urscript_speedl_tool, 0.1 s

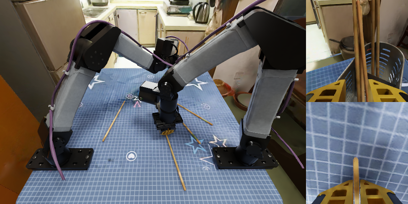R 54 465 352, 0 100 0, 98 0 20, 3. L 109 316 724, 41 24 88, 91 -2 -42, 20. Camera 478, 0 66 76, 100 0 0

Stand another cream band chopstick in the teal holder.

speedl(in_tool([-0.001, -0.006, -0.007, 0.01, 0.07, 0.00]), a=5) # right
rq_move(255) # right
speedl(in_tool([-0.075, -0.084, -0.093, 0.05, -0.56, -0.02]), a=5) # left
rq_move(200) # left
